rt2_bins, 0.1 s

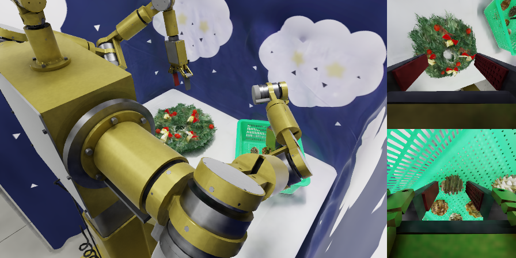R 612 -271 39, 14 -8 -99, -99 8 -15, 51. L 520 177 240, -4 -24 -97, -18 -95 25, 82. Camera -141 -504 813, 56 52 -65, 68 -73 0

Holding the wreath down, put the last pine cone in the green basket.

0 127 129 141 128 128 128 91 128 128 128 128 128 128 1
